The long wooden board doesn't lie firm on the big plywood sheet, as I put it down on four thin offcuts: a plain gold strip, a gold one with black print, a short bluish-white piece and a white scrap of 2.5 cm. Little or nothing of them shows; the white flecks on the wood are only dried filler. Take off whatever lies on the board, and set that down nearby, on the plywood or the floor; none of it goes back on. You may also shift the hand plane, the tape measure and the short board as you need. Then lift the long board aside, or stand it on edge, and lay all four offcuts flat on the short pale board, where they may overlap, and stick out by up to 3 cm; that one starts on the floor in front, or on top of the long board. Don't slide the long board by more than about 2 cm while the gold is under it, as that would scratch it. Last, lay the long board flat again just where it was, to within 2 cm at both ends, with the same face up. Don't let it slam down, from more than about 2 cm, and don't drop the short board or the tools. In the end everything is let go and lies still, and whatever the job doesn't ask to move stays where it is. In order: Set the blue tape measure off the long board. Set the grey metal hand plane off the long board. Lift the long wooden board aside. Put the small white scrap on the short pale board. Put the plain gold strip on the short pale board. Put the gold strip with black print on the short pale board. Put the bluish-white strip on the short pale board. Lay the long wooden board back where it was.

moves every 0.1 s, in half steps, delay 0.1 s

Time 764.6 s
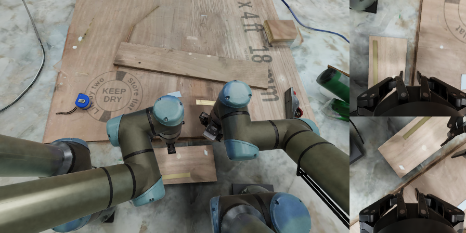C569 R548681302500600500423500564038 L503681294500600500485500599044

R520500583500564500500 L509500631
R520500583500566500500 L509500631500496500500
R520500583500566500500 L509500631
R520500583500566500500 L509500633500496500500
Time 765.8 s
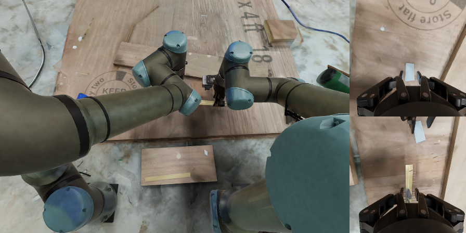C569 R556688336500600499506501600038 L507687347500600500479500598044

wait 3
R499508502502498501500 L500510500
R501514503502496501500 L500518500
R499520502 L500522500
R500520500500496500500 L500520500
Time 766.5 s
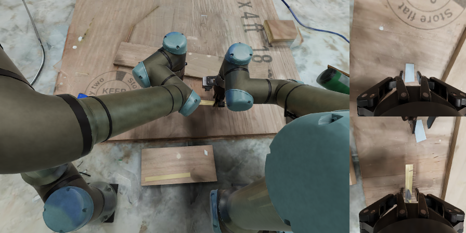C569 R556689337500600500504500600038 L506689347500600500479500598044

R500516500 L500514500
R500512500 L500512500
R500508500 L500506500
R499506497 L500504500
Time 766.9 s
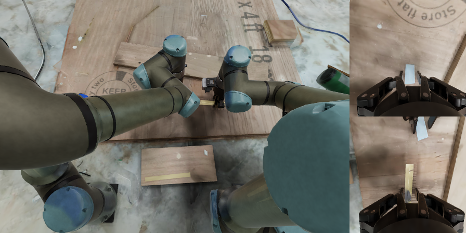C569 R556691337500600500503500600038 L506692347500600500479500598044

R499502497498500499462 L502502501500502500460
R500502500498500499462 L500502500500502500460
R500500500498500499464 L502500501500502500460
R500502500500500500478 L499496497500500500470
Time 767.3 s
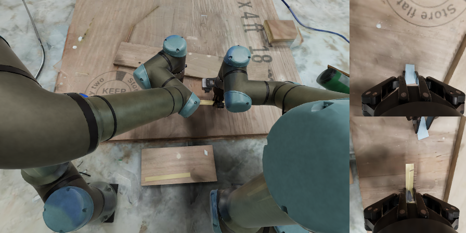C569 R556692337500600500503500600022 L506692347500600500480500598030

R498502499500500500478 L500496500500500500470
R498502499500500500478 L501496498500500500470
hold
hold
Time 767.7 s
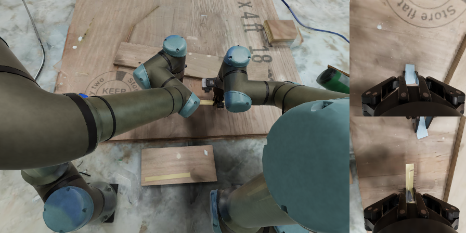C569 R556692337500600500503500600022 L506691347500600500480500598030

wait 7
R499480497 L498478499
R499460497 L499456497
R488446473 L489450466
R476450450 L480460436
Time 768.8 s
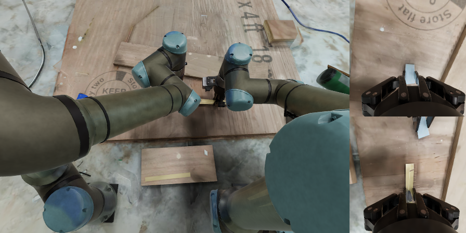C569 R555686336500600500503500600022 L506685346500600500480500598030

R460470412500496500490 L468480400
R452488396 L464492385
R448500385500494500490 L461502375
R449498388 L460500377
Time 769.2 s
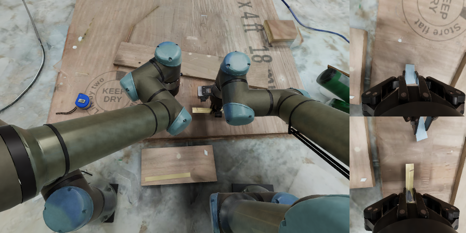C569 R548683318500600500501500600022 L500682326500600500480500598030

R449498388 L460500377
R448498385500496500490 L460500377
R448500385 L462502378
R448500385500494500490 L462502378
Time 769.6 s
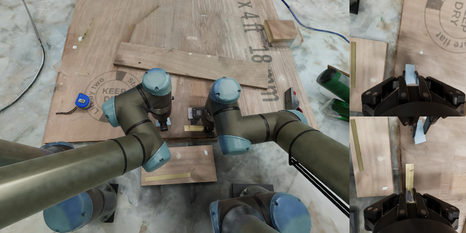C569 R539683299500600500499500600022 L494682306500600500480500598030

R448500385 L460502377
R448498385500496500490 L460502377500502500490
R454502396 L463506387
R458508407500496500490 L467508398
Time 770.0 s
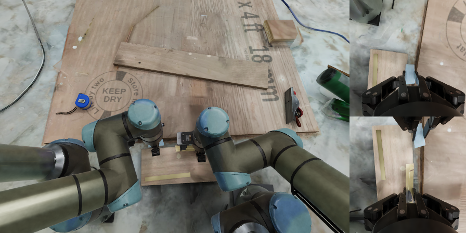C569 R529683276500600500496500600022 L486682281500600500481500598030

R474528440 L476528435
R486544467 L487546466
R497546492 L495550491
R499536497 L497540497
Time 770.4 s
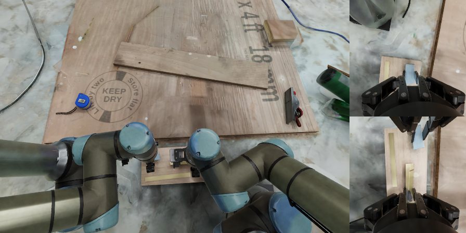C569 R526689268500600500495500600022 L483689272501600500481500598030

R500518500500500500515 L498520499499500502514
R501508498500500500515 L496510500499500502514
R500500500500500500515 L496502500500500500514
R500498500500500500507 L497502501500500500510
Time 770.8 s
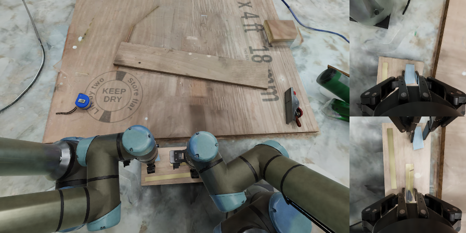C569 R526691268500600500495500600037 L483691272500600500481500598044

hold
hold
hold
hold
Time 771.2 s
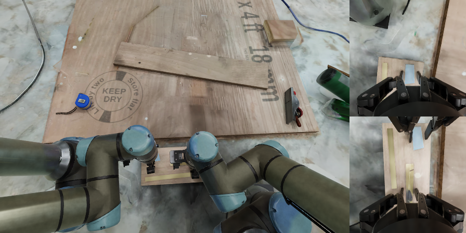C569 R526691268500600500495500600037 L483691272500600500481500598044

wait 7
R500476500 L500474500
R500452500 L500450500
R525438533502490501540 L489436539497490497540
R552446560505478504540 L477444575495480496540
R578466591506468505540 L464466615494470493540
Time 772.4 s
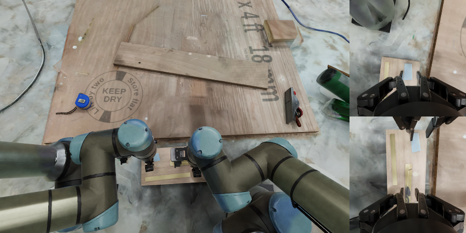C569 R528683271500600501492499600045 L482683276501600499478501597050

R585484599508464508536 L462484625494468493531
R592500604506462505522 L458496634494466493519
R593500607508462508509 L458496634494466493507
R591500606506462505500 L458496634494466493500
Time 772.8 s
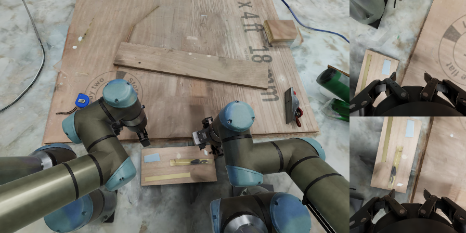C569 R546680292494600505466493594088 L473680302506600496456507590086

R592496609508462506500 L458496634492466492500
R591498606506462505500 L458496634492466492500
R591498606508462508500 L458496634494466493500
R591498606506462507500 L458496634494466493500
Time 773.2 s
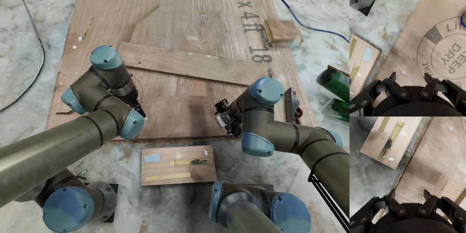C569 R562679312489599507445488583088 L465679327512599493438513577086

R591498606508462508500 L458496634494468493500
R591498606506462505500 L458496634492466492500
R592500604508462506500 L458496634494466495500
R590498603506462505500 L458496634492466494500
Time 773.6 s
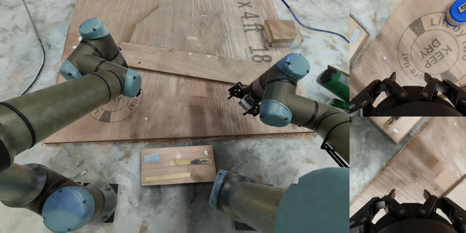C569 R579679331483598509427481566088 L458679351518598492423519561086

R590500603508462508500 L456498634492466494500
R590500603506462507500 L456498634492466492500
R592500604508462508500 L458498634494466493500
R592500604506462507500 L458496634494466493500
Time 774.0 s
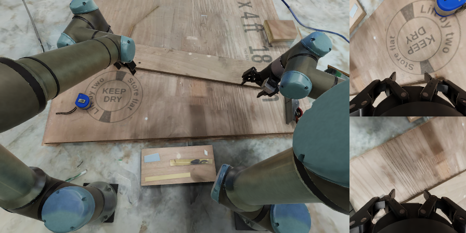C569 R596678351477597508414475545088 L450678376524597492413525543086

R592500604506462507500 L458496634494466495500
R582500596506466505500 L461498623494468495500
R575500586506468505500 L464498611494472495500
R552502560505478504500 L474500578495478496500
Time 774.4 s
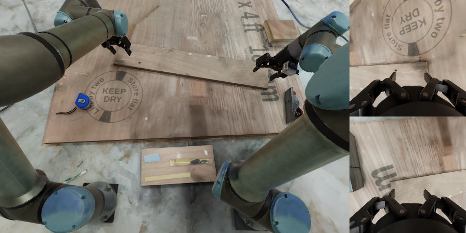C569 R611677369471596507407471524088 L442678399529596494407529523086

R538502543503484503500 L482498555497486497500
R514504517501494503500 L494500524499494497500
R508502508 L497500512
R501504498
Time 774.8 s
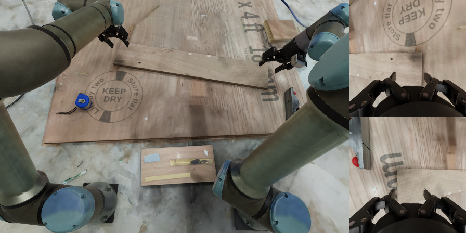C569 R616677374469595506407469517088 L440677406531595494407531517086

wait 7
R496524500 L500522500
R494546499 L503546499
R489558500 L503558497
R487552501 L506554496
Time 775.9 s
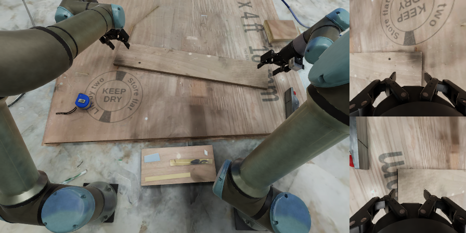C569 R616683374469595506407469517088 L440682406531595494407531517086

R486538502 L508538497
R488526501 L511528496
R488512501 L511512496
R488506501 L511506496
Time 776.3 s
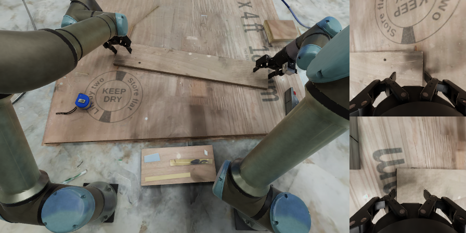C569 R614690374469595506407469517088 L442689406531595494407531517086

R488500501 L510502498
R490500502 L510502498
R493500501 L508500497
R495498502 L505500498
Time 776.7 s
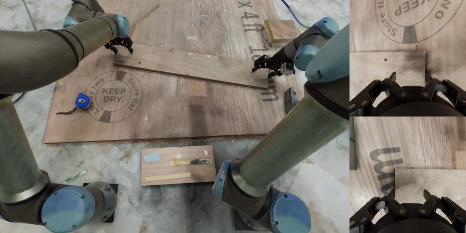C569 R613690375469595506407469517088 L443689406531595495407531517087

R495498502 L505500498
R495500502 L505500498
R495500502 L505500498
R495498502 L505500498
R495498502 L505500498
R495498502 L505500498
R495498502 L505500498
R495498502 L505500498
R495498502 L503500497
R495500502 L505500498
R495498502 L505500498
R495492502 L505492498
R495484502 L505484498
R495478498 L504478495
R494474495 L505472494
R489482475 L501480474
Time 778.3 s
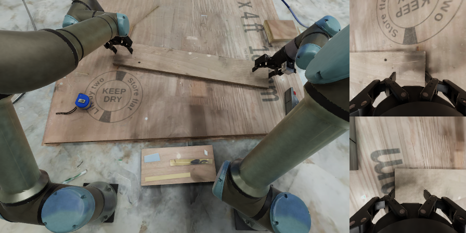C569 R613688374469595506407469517088 L442688405530595494406531517087

R486490457 L498488455
R483494431 L492492429
R479494419 L489492416
R477494404 L487492402
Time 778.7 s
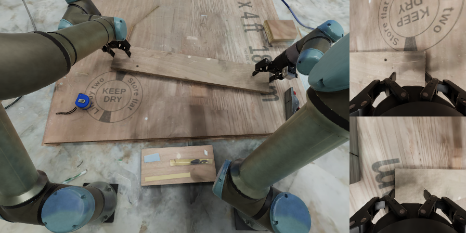C569 R610687363469595505407469517088 L440686394530595494406531517087

R476496402 L487494400
R476496397 L486494398
R476496397 L486494398
R477496404 L488494405
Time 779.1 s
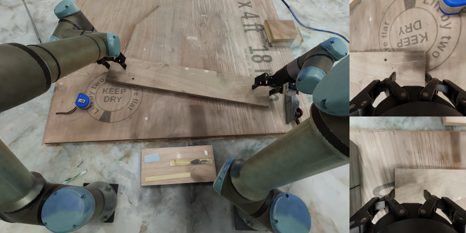C569 R607686346469595506407469517088 L437686378530595494406531517087

R479496414 L489494412
R482500437 L492498435
R486502452 L496500450
R491510476 L502508477
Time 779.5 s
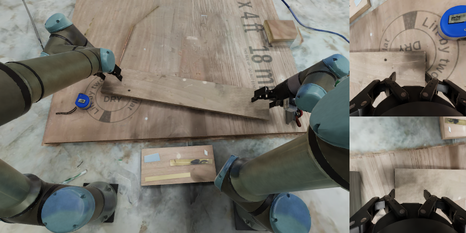C569 R604686332469595506407469517088 L434687363530595494406531517087

R494516489 L505512489
R496516500 L506514501
R496514500 L505512498
R507506499 L496506500
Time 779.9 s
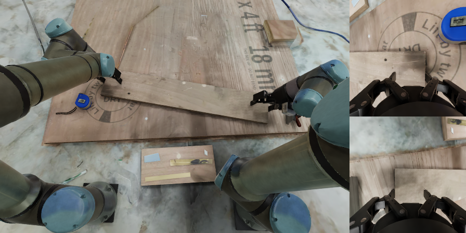C569 R604689330470595506406469517088 L434689361530595494406531517087

R517502497 L484502502
R517500497 L484500502
R509500500 L491500500
hold
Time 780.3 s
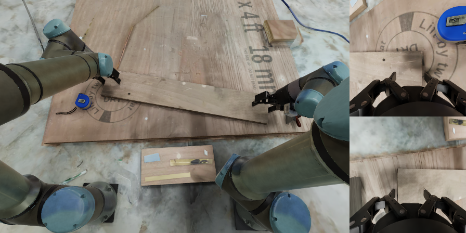C569 R606690329469595506407468517088 L432689361531595494407531517087

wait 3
R503480499 L498480499
R505462498 L496462500
R510428498 L492428503
R512412499 L489412504
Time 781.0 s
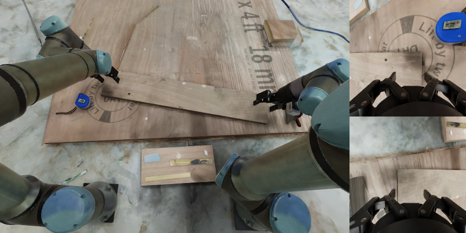C569 R606685329469595506407468517088 L431685361531595494407531517087

R513400499 L487398505
R514402498 L486400502
R512418497 L488416503
R510434498 L490434502
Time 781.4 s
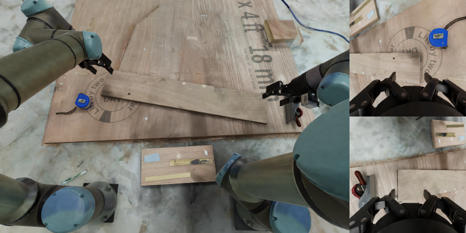C569 R609666329469595506407468517088 L429666362531595494407531517087

R504466500 L495466502
R502484501 L498484499
R500500500 L500500500
hold
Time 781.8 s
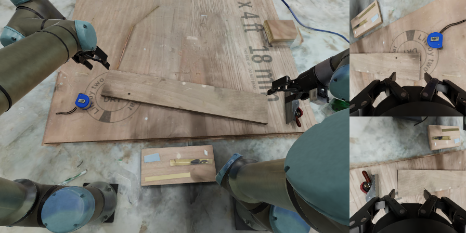C569 R609662329469595506407469517088 L428662362531595494407531517087

hold
hold
hold
hold
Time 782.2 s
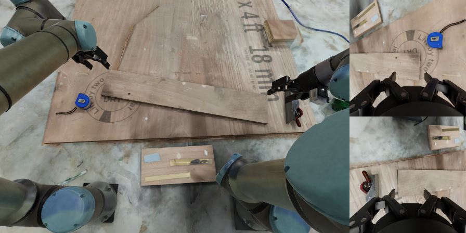C569 R609662329469595506407469517088 L428662362531595494407531517087

hold
hold
hold
hold
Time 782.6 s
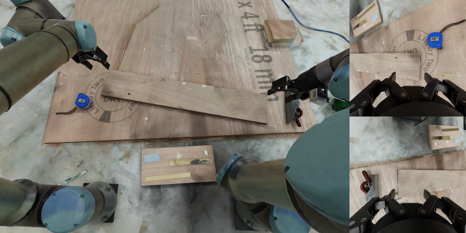C569 R609662329469595506407469517088 L428662362531595494407531517087

hold
hold
hold
hold
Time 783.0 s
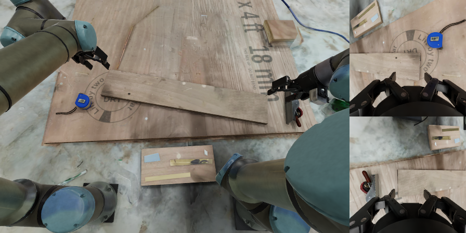C569 R609662329469595506407469517088 L428662362531595494407531517087

done
